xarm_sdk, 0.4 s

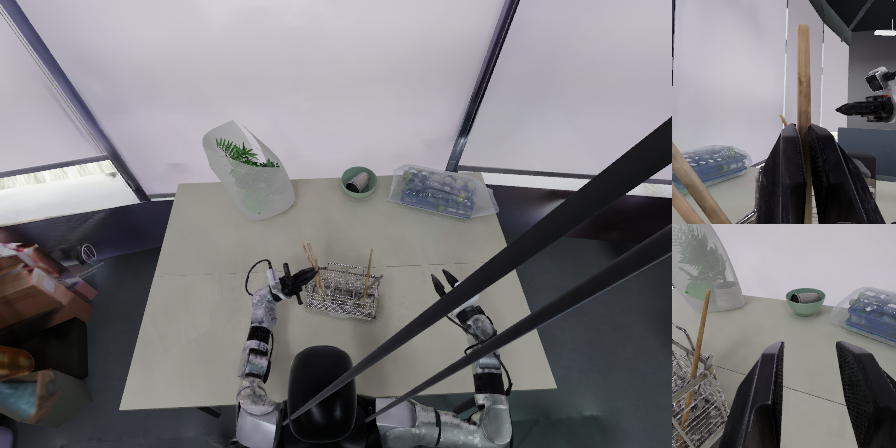R 325 -296 243, 93 35 -9, 35 -94 -2, 28. L 367 28 215, 25 -84 48, -97 -26 5, 5. Camera -89 -15 1108, 56 -2 -83, -4 -100 0
right.set_servo_cartesian([325.2, -296.3, 242.9, -168.8, -84.7, 9.5])
right.set_gripper_position(288)
left.set_servo_cartesian([366.7, 28.0, 214.7, 5.4, -61.2, 100.1])
left.set_gripper_position(53)

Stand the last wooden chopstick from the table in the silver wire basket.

right.set_servo_cartesian([325.3, -296.3, 243.0, -168.1, -84.8, 8.9])
right.set_gripper_position(286)
left.set_servo_cartesian([364.5, 25.0, 211.1, 5.2, -61.2, 100.0])
left.set_gripper_position(290)
